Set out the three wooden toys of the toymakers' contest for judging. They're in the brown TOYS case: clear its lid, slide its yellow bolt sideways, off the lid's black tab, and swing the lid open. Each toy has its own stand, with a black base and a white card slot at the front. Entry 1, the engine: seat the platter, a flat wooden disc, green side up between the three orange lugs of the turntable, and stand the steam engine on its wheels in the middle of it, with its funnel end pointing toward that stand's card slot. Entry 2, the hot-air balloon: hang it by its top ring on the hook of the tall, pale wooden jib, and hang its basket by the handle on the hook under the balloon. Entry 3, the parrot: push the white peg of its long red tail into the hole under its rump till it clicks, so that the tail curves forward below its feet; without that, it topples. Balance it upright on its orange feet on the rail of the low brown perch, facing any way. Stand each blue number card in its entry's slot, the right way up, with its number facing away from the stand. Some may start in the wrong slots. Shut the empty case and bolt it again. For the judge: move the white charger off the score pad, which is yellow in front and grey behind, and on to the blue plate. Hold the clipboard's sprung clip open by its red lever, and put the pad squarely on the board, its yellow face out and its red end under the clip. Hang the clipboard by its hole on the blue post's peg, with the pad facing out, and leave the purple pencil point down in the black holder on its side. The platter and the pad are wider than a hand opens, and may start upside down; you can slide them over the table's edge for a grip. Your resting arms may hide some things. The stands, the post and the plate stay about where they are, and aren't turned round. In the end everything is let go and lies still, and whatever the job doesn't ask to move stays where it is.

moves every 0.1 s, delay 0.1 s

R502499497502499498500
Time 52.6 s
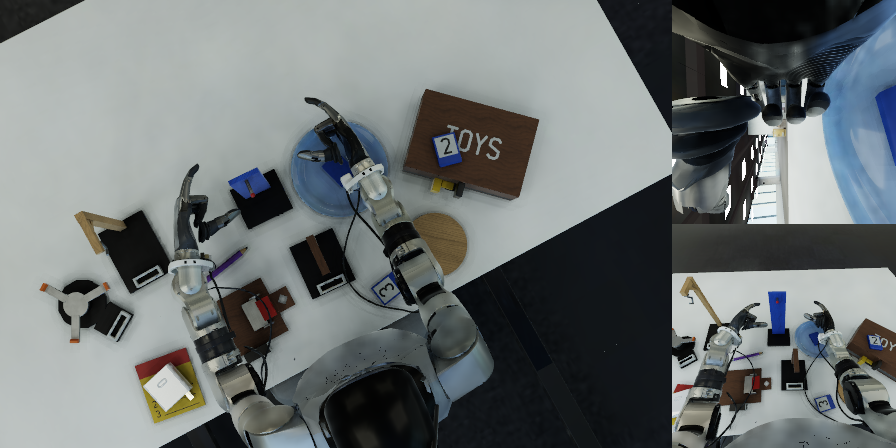C587 R485813308402481509495479402084e533795246 L449810281577519561437504578085e458799201

R505498493503499496500
R509494486507497491500
R513490482511495487500
R514488479513493484494
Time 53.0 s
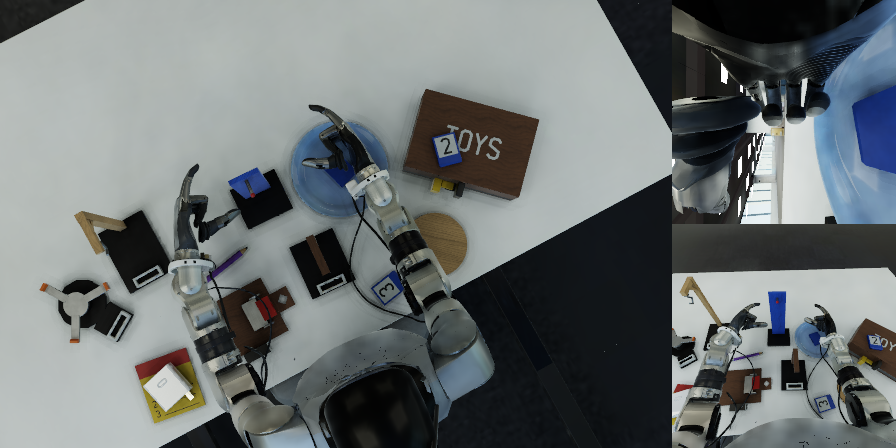C587 R488814304401487507495482402084e537799242 L449810281577519561437504578085e458799201

R514488477513493483494
R514490476512493482500
R515491475511493481500
R515493476510493481500
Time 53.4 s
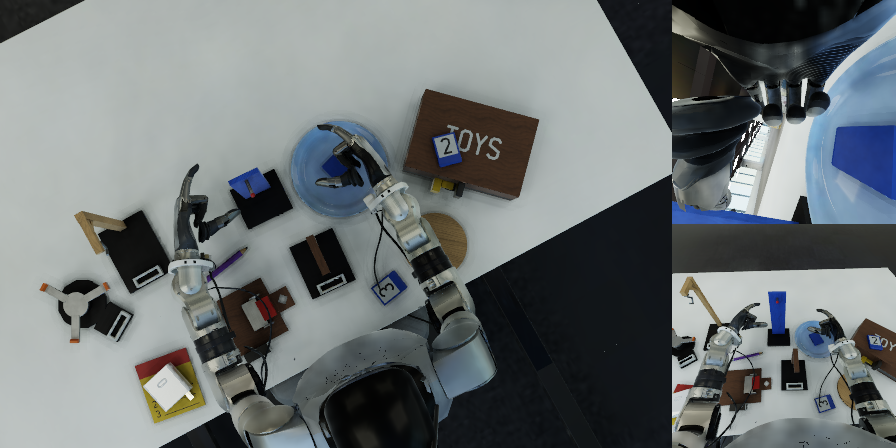C587 R493812296400508498502496400080e548802234 L449810281577519561437504578085e458799201

R516495476510493481500
R516496477509492481495
R518497477509492481495
R518498477509492481500
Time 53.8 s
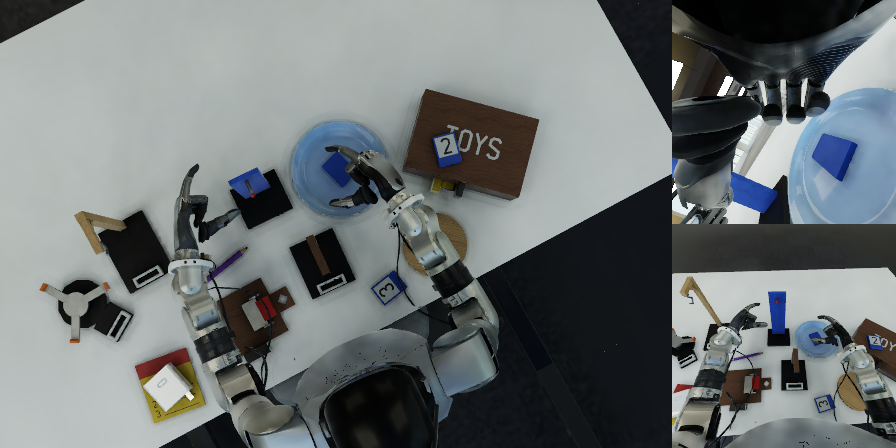C587 R499811287405531490512505401076e557802229 L449810281577519561437504578085e458799201

R518499477508493481500
R518500478508492481500
R519501478508492481500
R519502478508492481495
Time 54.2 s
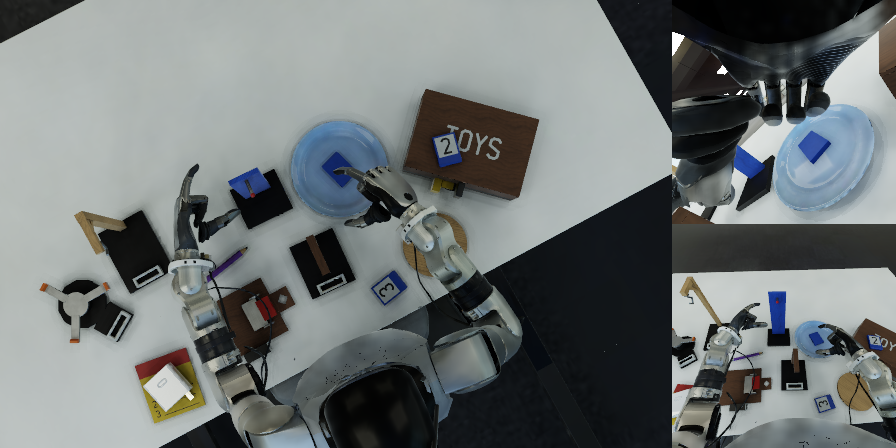C587 R505811278418555483527510404075e566798226 L449810281577519561437504578085e458799201

R519502477508491481495
R520503478508491481500
R520504477508490481500
R520505477507490482500
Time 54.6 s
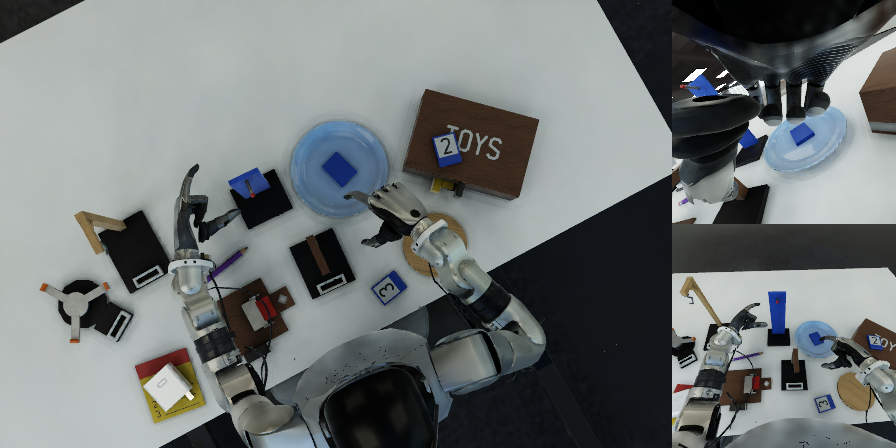C587 R510812270432571480539511408071e573794223 L449810281577519561437504578085e458799201

R520505476507489482500
R521506476508489482500
R521506475508488483500
R521508475508487484500
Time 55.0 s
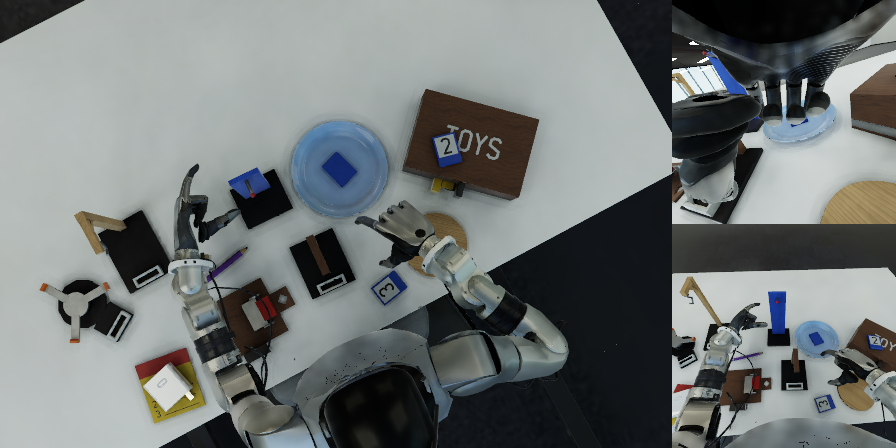C587 R517815261452584477553507416071e579788220 L449810281577519561437504578085e458799201

R520507477508488485500
R516505485507491489500
R513504488506493492500
R512505490505494493500
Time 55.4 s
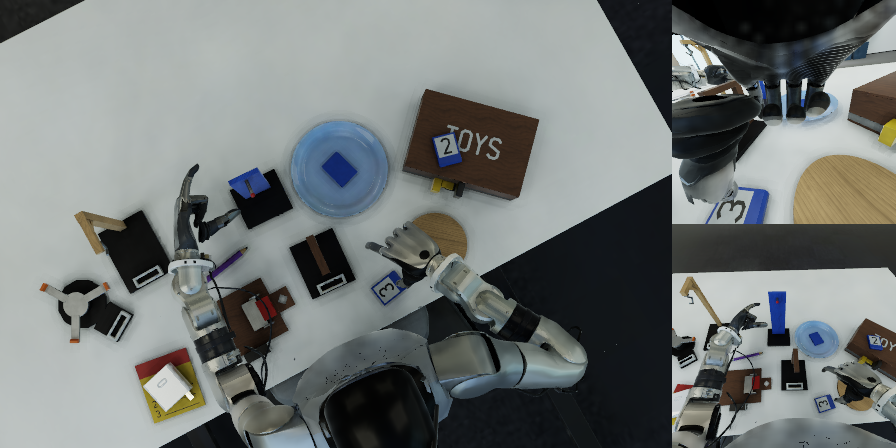C587 R522818252469592477566504425071e584781216 L449810281577519561437504578085e458799201

R512505490505494493500
R510504492504495494500
R509503493504496495500e502496490
R507503495503498496500e500498491
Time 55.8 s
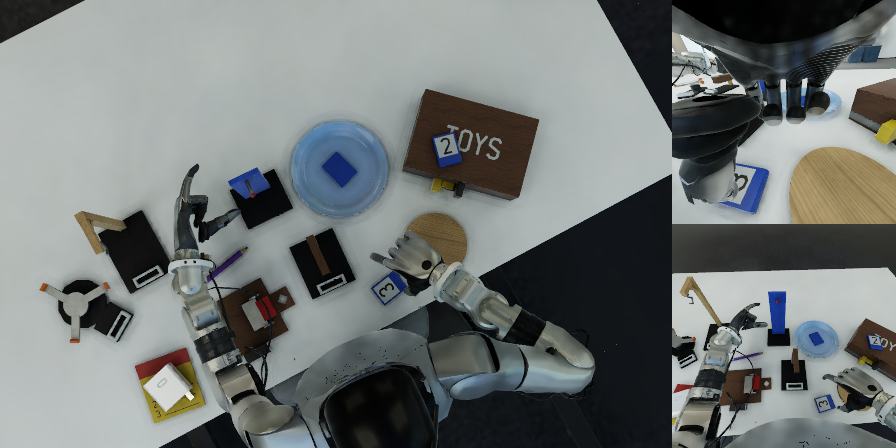C587 R525820248476595479571502430071e585778214 L449810281577519561437504578085e458799201

R507503496502498497500
R508503496502497496500
R508504494502497496500
R509504496502498496500
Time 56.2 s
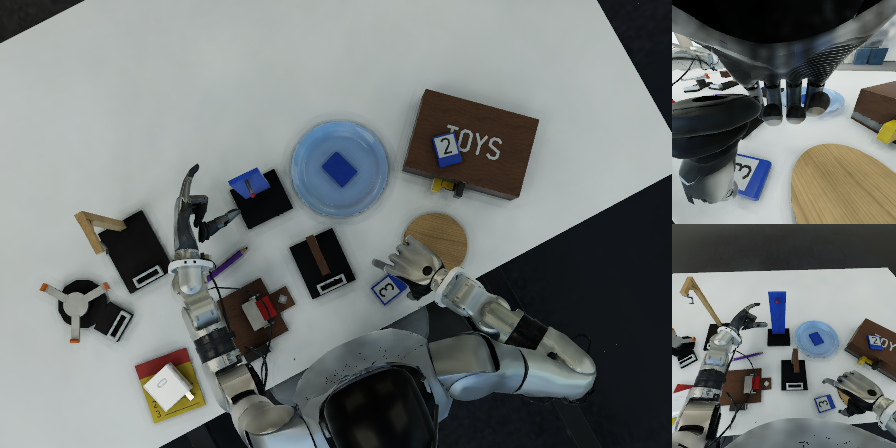C587 R526820247479596480573502432071e586778213 L449810281577519561437504578085e458799201

R507503497501499497500
R505502498
R505501500
R505501500
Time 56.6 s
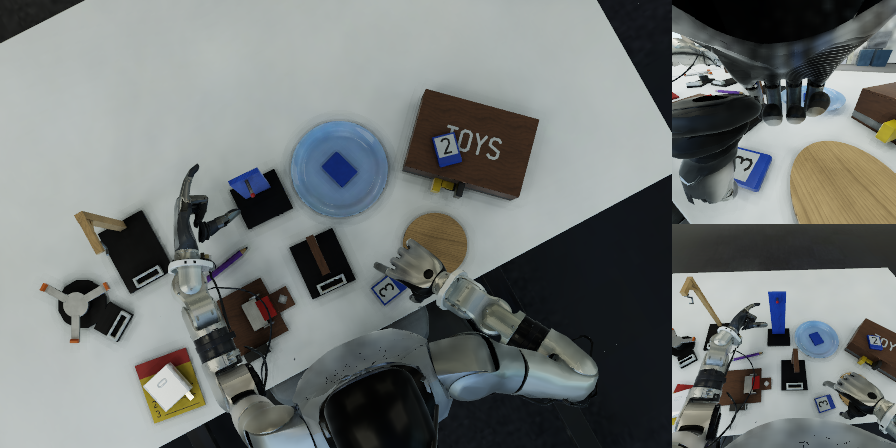C587 R527821246480596481574502433071e586777212 L449810281577519561437504578085e458799201

R504501500
R504501500e499500495
R503501501
R502501500
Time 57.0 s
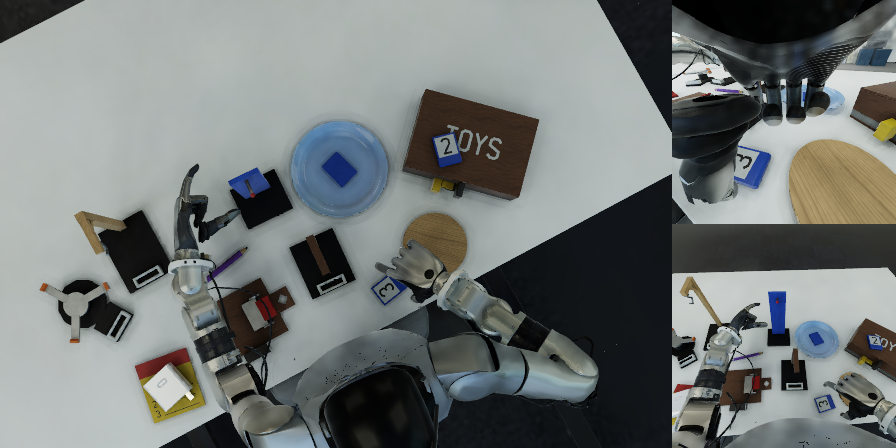C587 R527821246481596481574501433070e586776212 L449810281577519561437504578085e458799201

R502501500
hold
hold
hold
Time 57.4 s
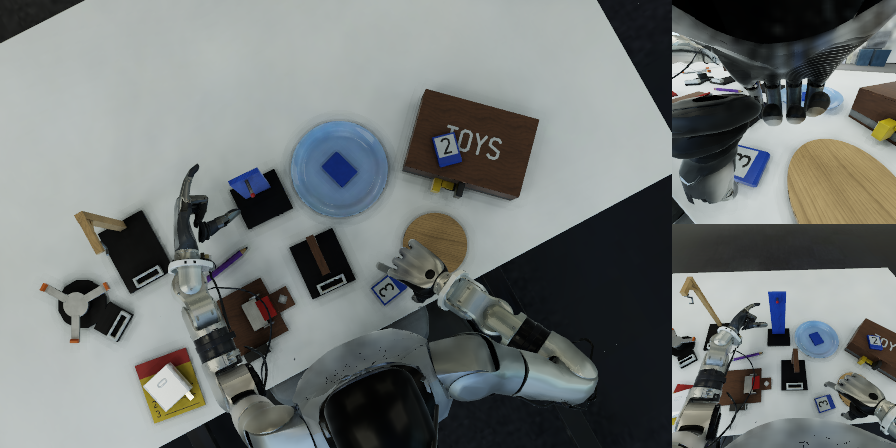C587 R528821246482597481574501433070e586777211 L449810281577519561437504578085e458799201

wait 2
R499504500
R499507499
R498516498
R497521497500499500500
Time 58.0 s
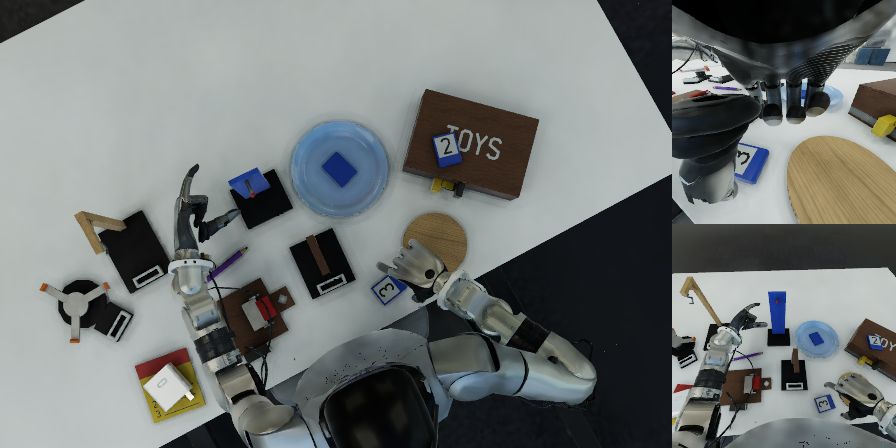C587 R528823246482597481574501432070e585778211 L449810281577519561437504578085e458799201

R497523496500498500495
R497522495500498499495
R497516496500499500493
R497510496500499500495
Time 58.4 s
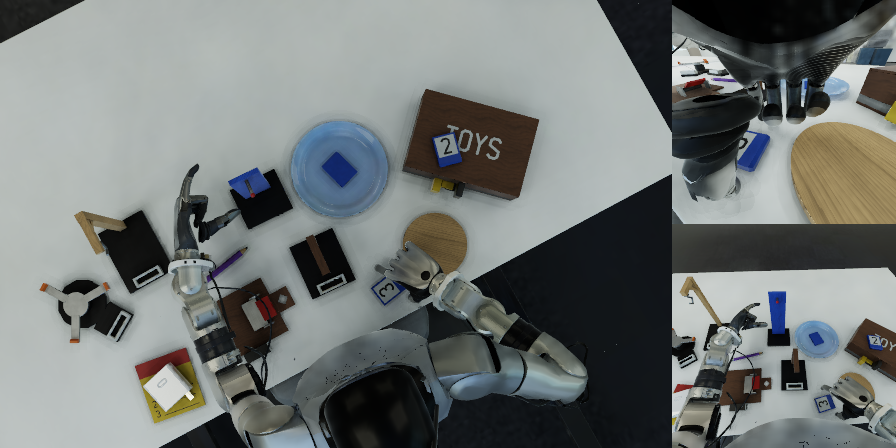C587 R527830245483597481574501433065e583781210 L449810281577519561437504578085e458799201

R499505497500499500493
R499503498
R499502500
R500499500e500500498
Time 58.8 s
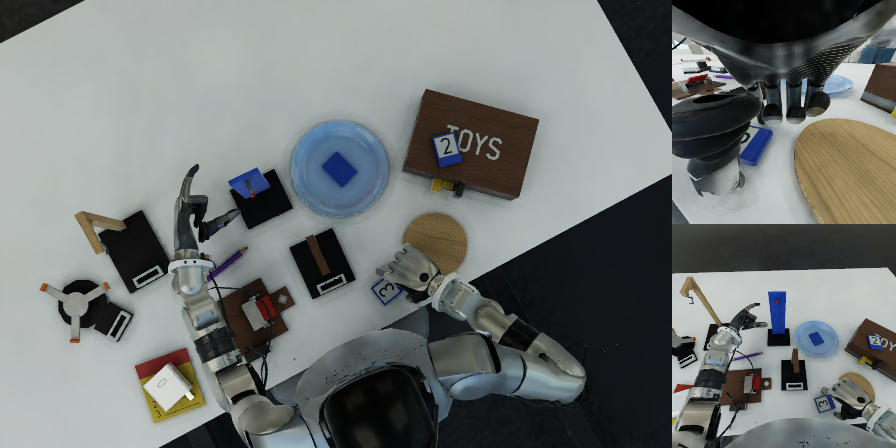C587 R527831244483597481575500434057e583782210 L449810281577519561437504578085e458799201

hold
hold
hold
hold
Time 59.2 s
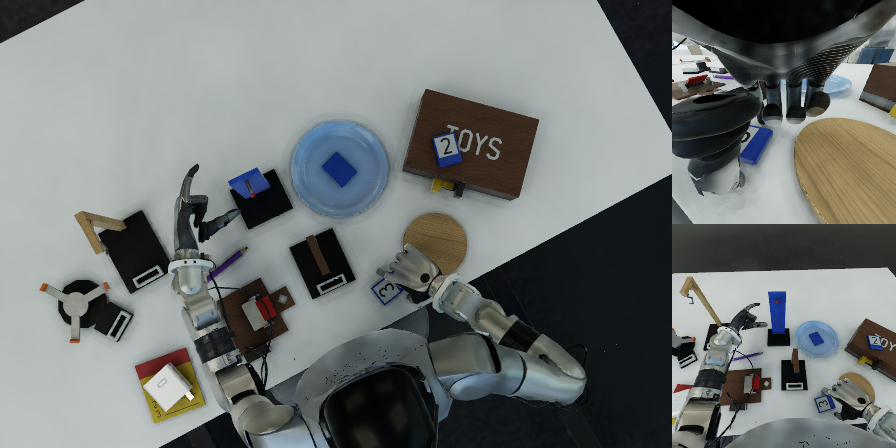C587 R527831244483597481575501434057e583782210 L449810281577519561437504578085e458799201

hold
R500500500500500500460
R500500500500500500460
R500500500500500500463
R500500500499500500463
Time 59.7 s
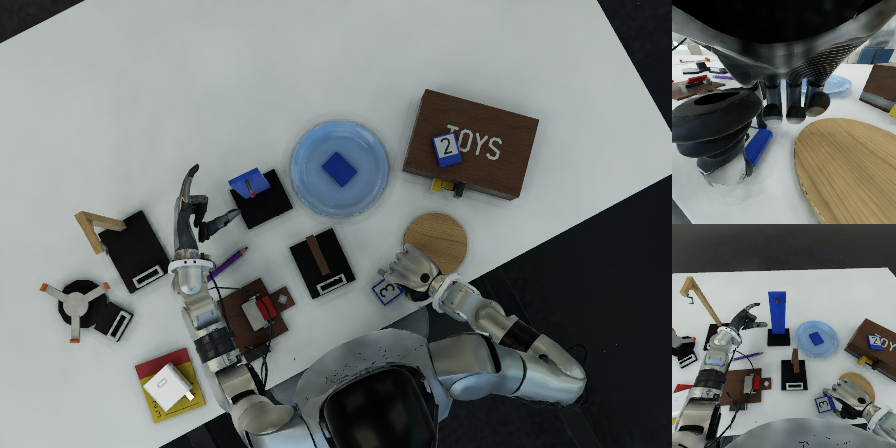C587 R527831244483597482575501434040e583782210 L449810281577519561437504578085e458799201

R500500500500500500463
R500498500
R500496500
R500489500
R499482500
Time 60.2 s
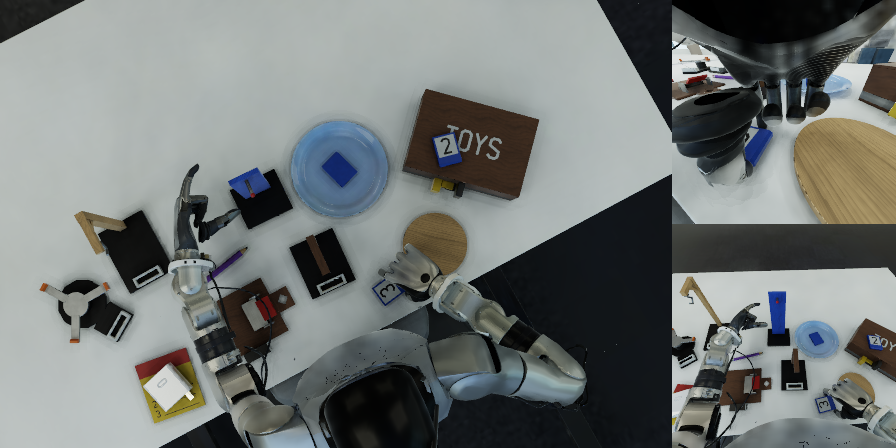C587 R527830244483597481575500434040e583781209 L449810281577519561437504578085e458799201

R499476500
R498472501
R498476501
R498481501
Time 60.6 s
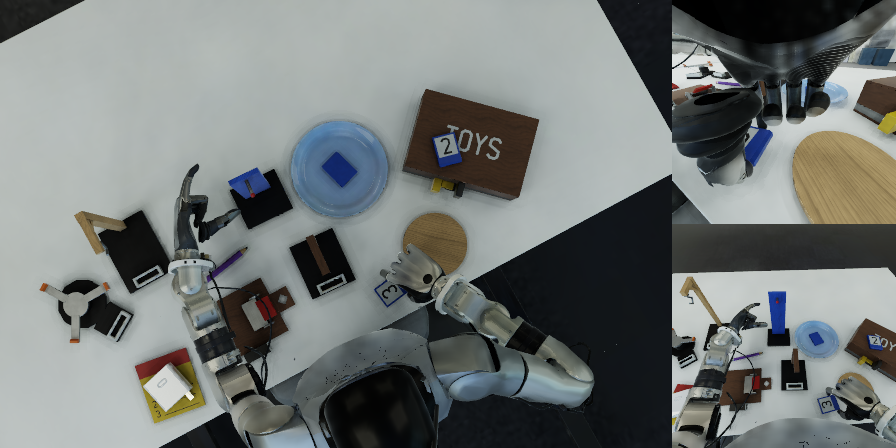C587 R527822244484597482575500434040e585778209 L449810281577519561437504578085e458799201

R499490501
R499495501
R499498500
R499498500
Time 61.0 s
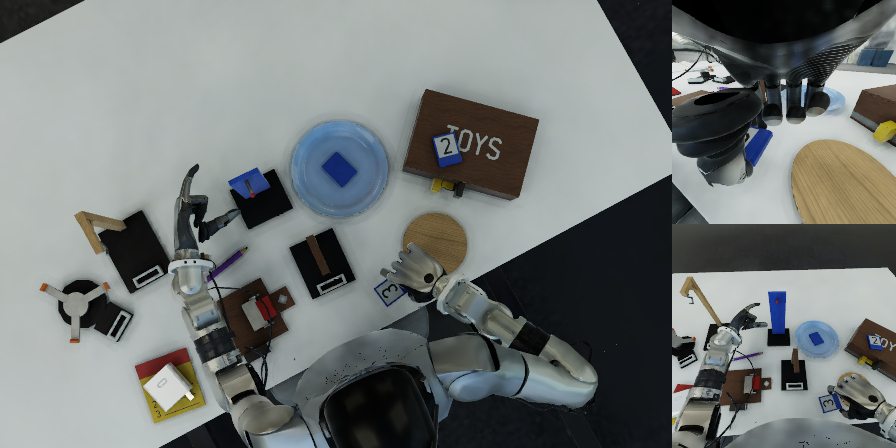C587 R527820244483597482575500434040e586776210 L449810281577519561437504578085e458799201

R499498500
R499498500
hold
hold
hold
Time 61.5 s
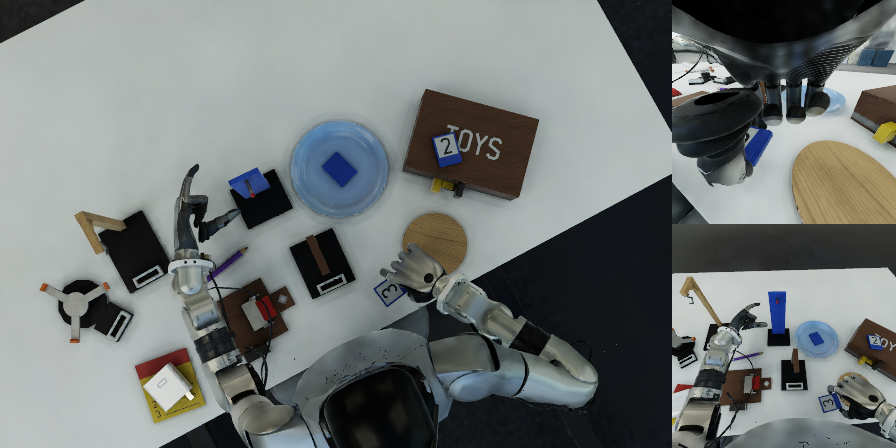C587 R527820244483597482575501434040e586777210 L449810281577519561437504578085e457798201

hold
R498498504501501502490 L498496498501501502500
R496496508503502504490 L496492496502501505500
R491491518507505508490 L492483492505502511494
R488489526510507512490 L490477489508503515494
R486486532512509514490 L491472487509504518495
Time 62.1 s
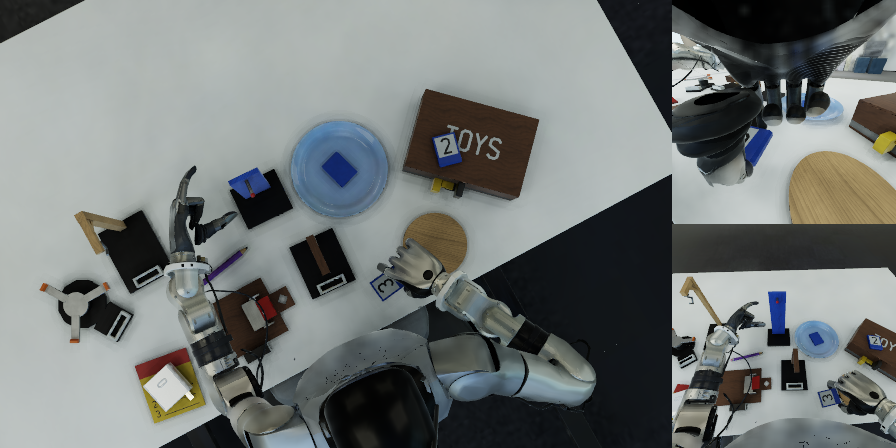C587 R524817249474596489572512432040e585779210 L447806279576524561439494579081e456798199

R485486533512509515490 L494471488510504519500
R490491522508506510490 L497479492507503513500
R489491520508505510490e488518500 L498480493508503513500
R487488524509506512490e485521502 L498478492508503515500
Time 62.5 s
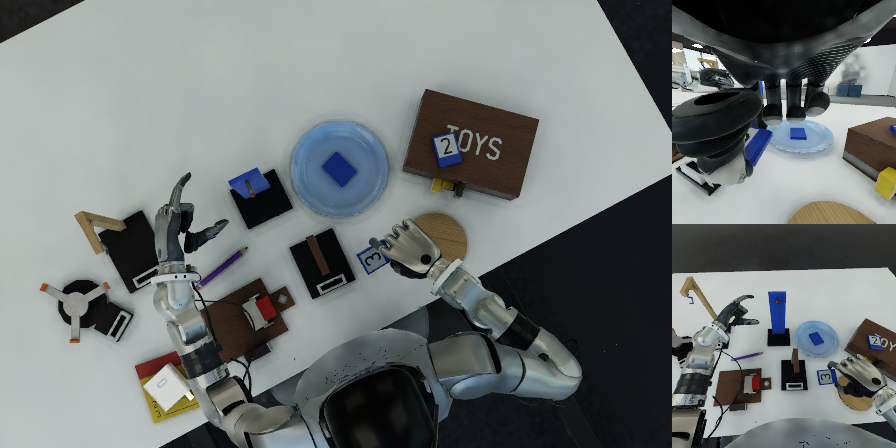C587 R520812258460592502564529429040e582784212 L445799276574531560444478580079e453797196

R489489520508505509490 L498482494506502513500
R490488520508505509490 L500481494507502514494
R487484523510505512490 L501480494508502515494
R482477528512506516490 L504475493510503519495
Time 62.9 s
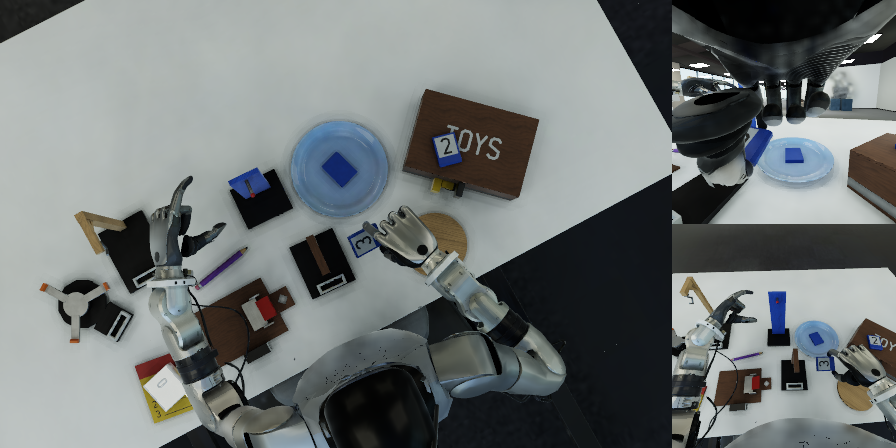C587 R514806266447583516553547429040e576791213 L446793274570540559454462580073e451796194

R482476528512506516490 L506474493511503520500
R482475525511506517490 L508475494511503520500
R482474524511506517490 L509476495510503520500
R488483515508504511490 L505484496507502513500
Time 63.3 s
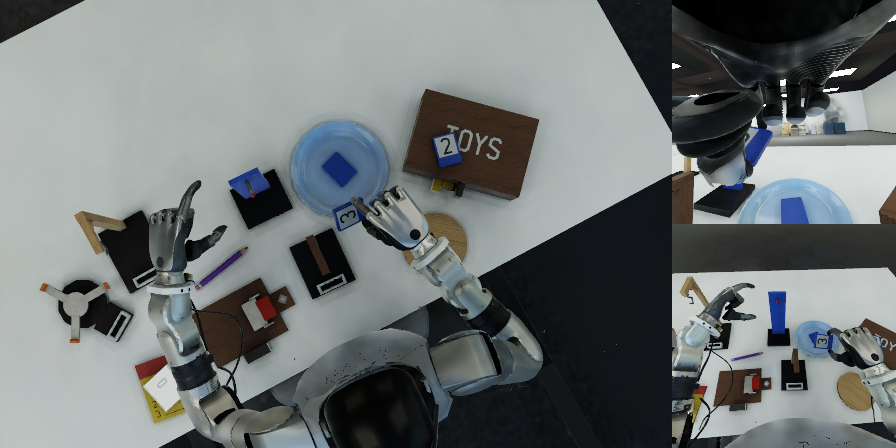C587 R509798275434569529538564434040e571796217 L449786273564547561466446577071e449795193

R488482514508503511490 L507485497507502513495
R486477515509503512490 L511483498508502515495
R487480513508503511490 L509485498507502513500
R487479511508503511490 L511485499507502514500
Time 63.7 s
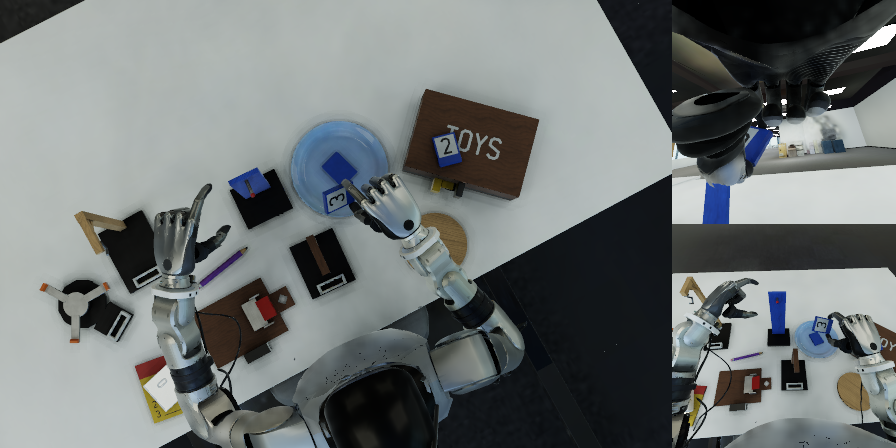C587 R504790280425555538524576439040e564800221 L452781272558552563479435573066e448794192

R485475511509503513490 L513484500508502515500
R486477509508502511490 L512486500507502513500
R486477508507501511490 L515485500507502514500
R484473508509501513490 L518484501508503516500
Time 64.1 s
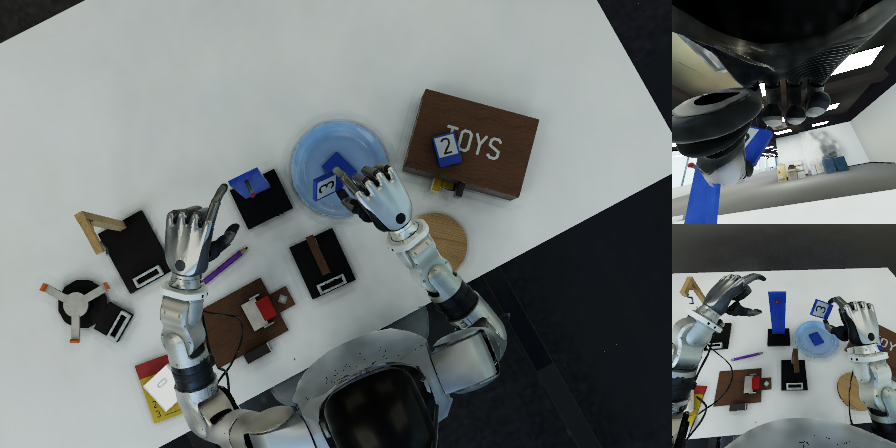C587 R500782284420540545511583446040e558802225 L457776272552555565492427568066e448793193

R485473507508501512490 L524481502510503519500
R488481505506501509490 L526483503510503520500
R493490502504500504490 L529484504510503520500
R495495500502500502490 L529486505509502518500
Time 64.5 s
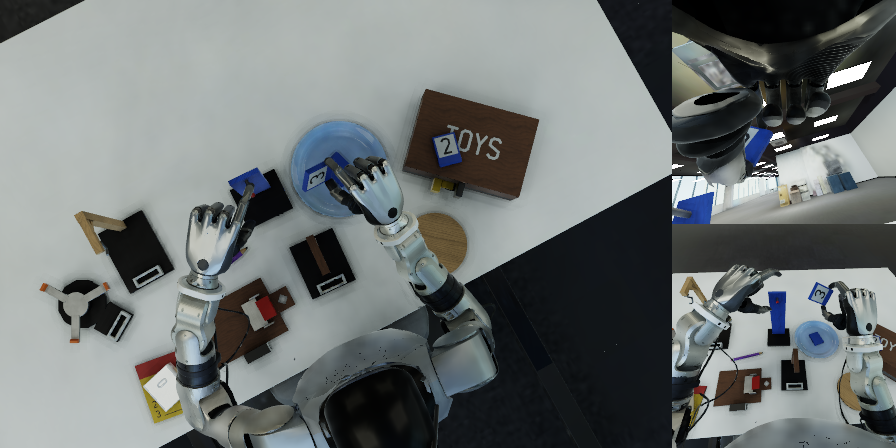C587 R496774286417526549499588452040e553803228 L466770272543559569512421560066e447792196

R496498499 L520490504506501512500
R496498499 L517494504504500510500
R496498499 L515495505504500508500
R496498499 L515495505504501508500
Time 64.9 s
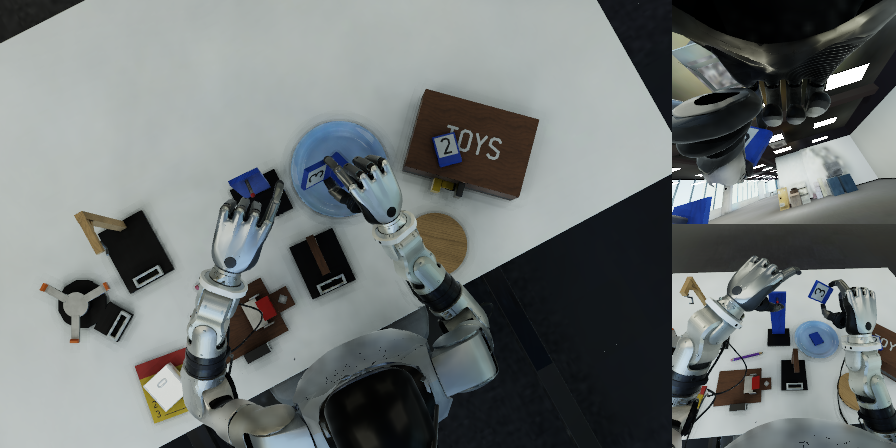C587 R496774286417525550498588453040e552803229 L475767274535559572527419553066e448792200

R497499499 L511496504503500506500
R498500499 L509497503502500505500
L505497503502499503500
L504497503502499503500
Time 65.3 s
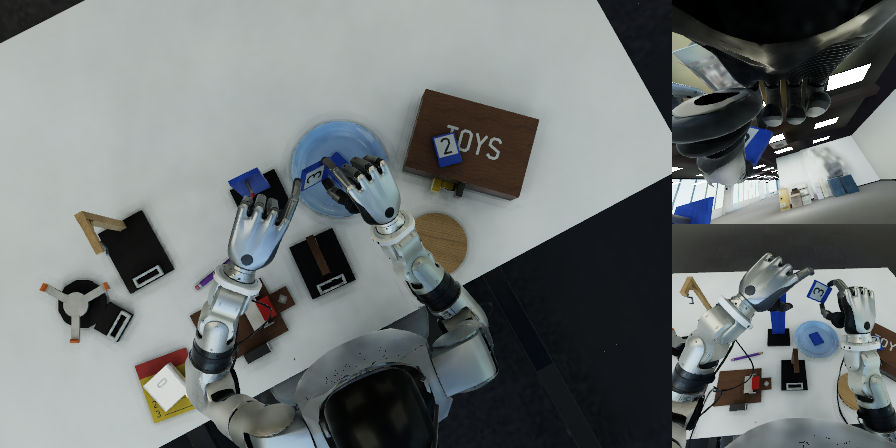C587 R495773286417524549498588453040e552803229 L480766275532559574534420549066e449792204

L504497503502499502500
L506497503502500503500
L506497503502500503500
L503497503
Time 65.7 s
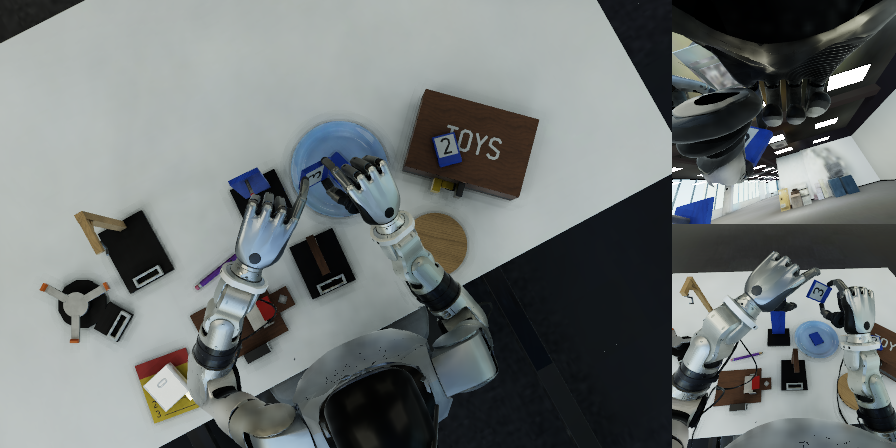C587 R495773286416524549498589454040e552803229 L483765275530559575538421547066e449791205

L501498502
L498498501
L498498501
L497498501
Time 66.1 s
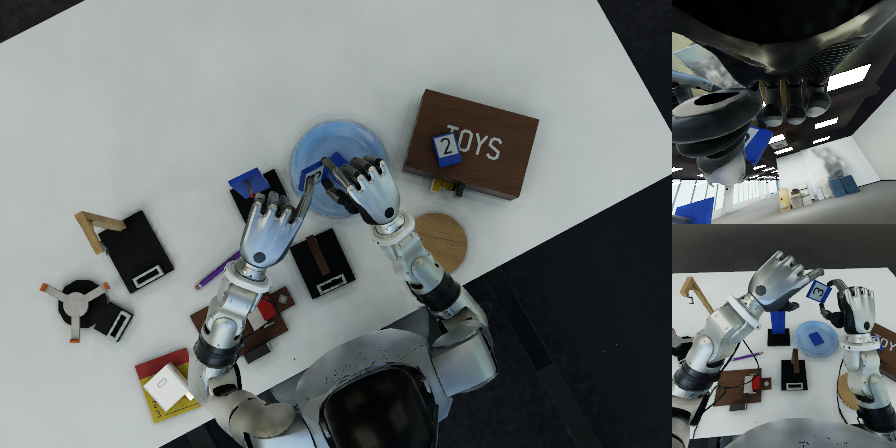C587 R495773286416524549498589454040e552803229 L483765276530559575539421547066e449791206

L497498501
L497498501
L498499501
hold
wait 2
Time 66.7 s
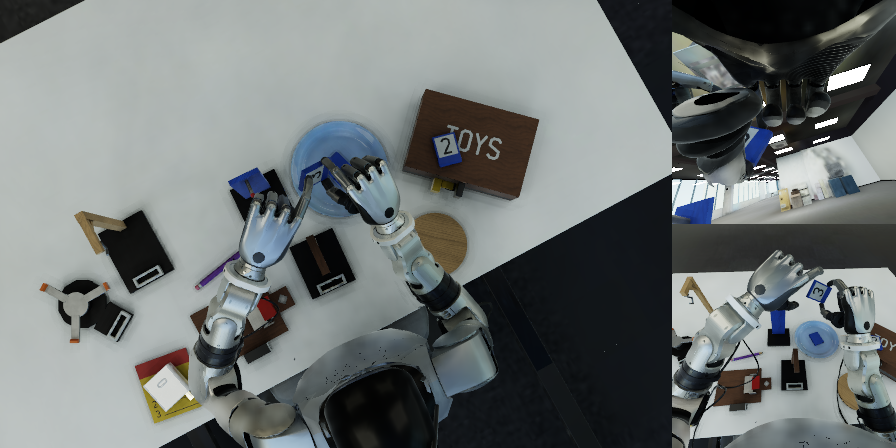C587 R495773286416524549498589454040e552803229 L483765276530559575538420547066e449791206

L501501503
L504503506
L506505509
L508507509
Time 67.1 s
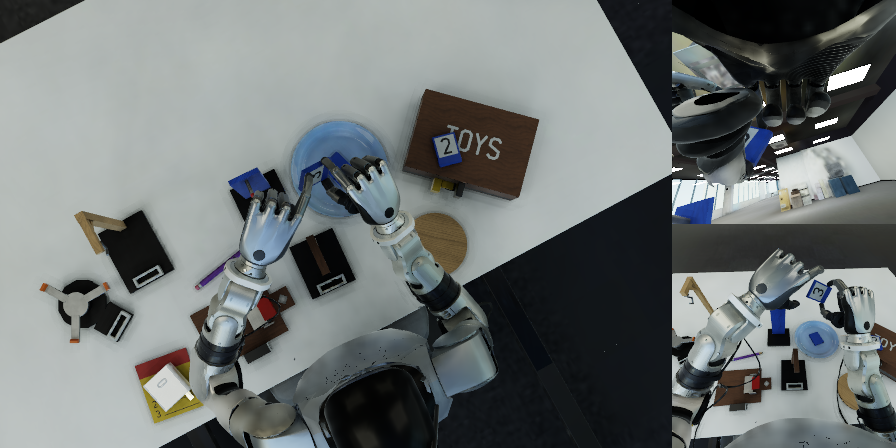C587 R495773286416524549498589454040e552803229 L483765277529558576538420547066e450791207

L507507509
L505505505
L504504505499501500494
L504504505499501500494
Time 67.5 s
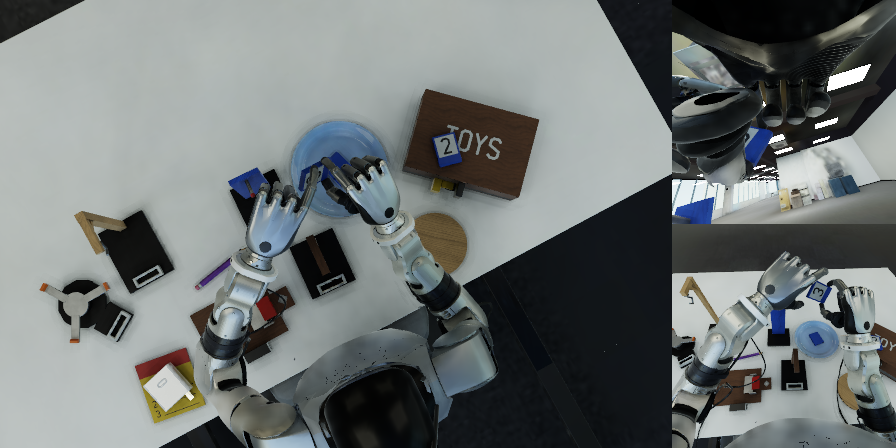C587 R495773286416524549498589454040e552803229 L485767280529559575538420547065e451792209

L504505506
L504505505
L504504504
L504504503
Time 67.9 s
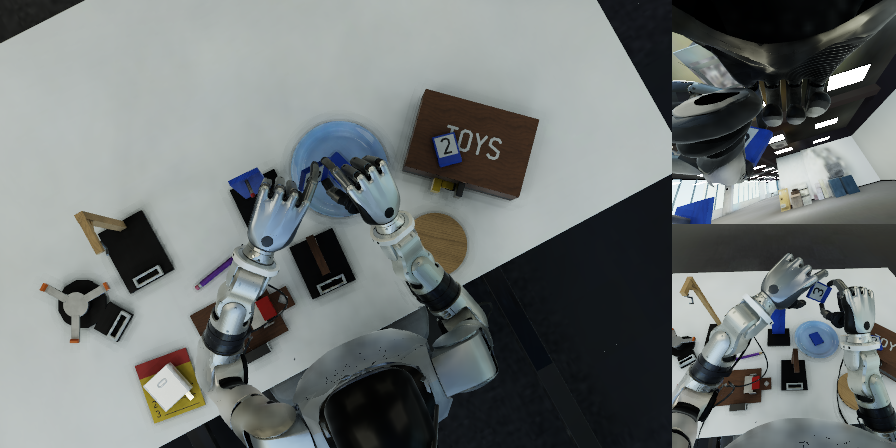C587 R495773286416524549498589454040e552803229 L486768282529559575538421548060e452792210

L503503502501501500494
L503501501501501500494
L502500500
L502501499
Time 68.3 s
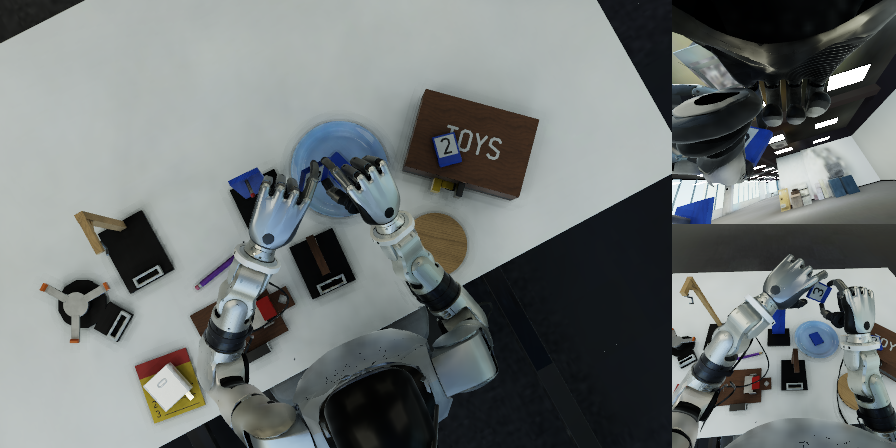C587 R495773286416524549498589454040e551803229 L486769282529559575537420548055e452792210

L502500499
L502500499
L502501499
hold
L501500500500500501460
L501500500500500500460
L500500500500500500464
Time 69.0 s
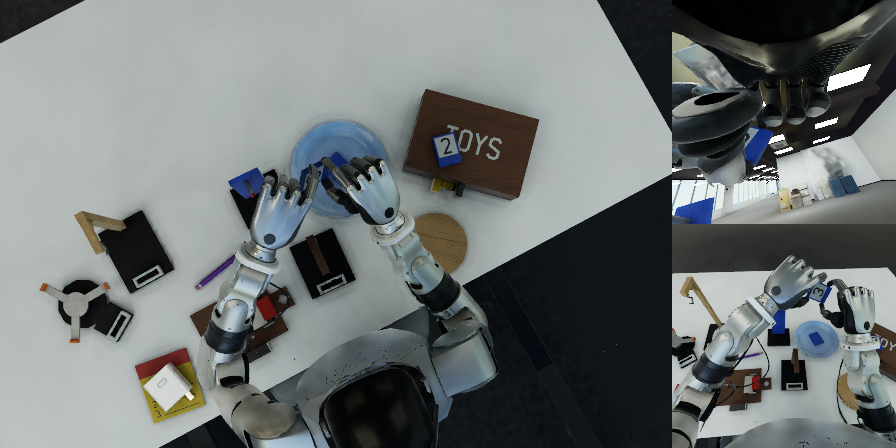C587 R495773286416524549498589454040e551803229 L486769282530559575538420547040e452792210

L500500500500500500464
L500500500500500500464
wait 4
R500500500500500500514
R500500500500500500510
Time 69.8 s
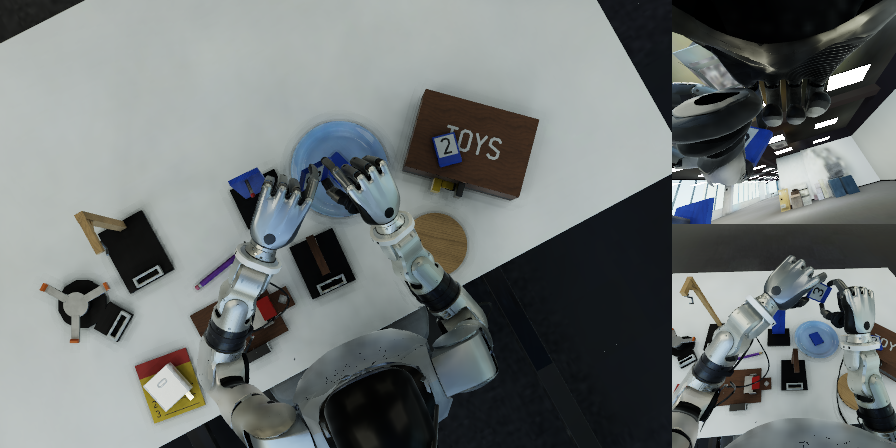C587 R495773286416524549498589454040e551803229 L486769282530559575538420547040e452792210

R500500500500500500509
hold
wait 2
R500500500500500500511
R500500500500500500511
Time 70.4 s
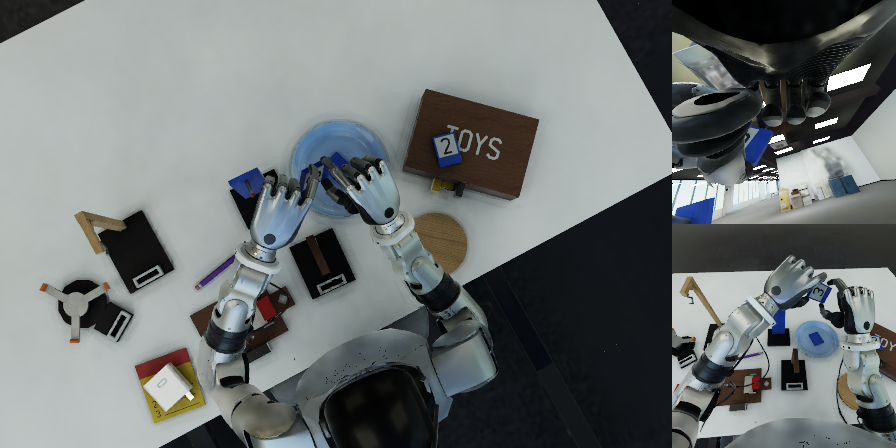C587 R495773286416524549498589453047e551803229 L486769282530559575538420547040e452792210

R500500500500500500507
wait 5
R503497500
R506495499
R514489497 L495499494499501503490
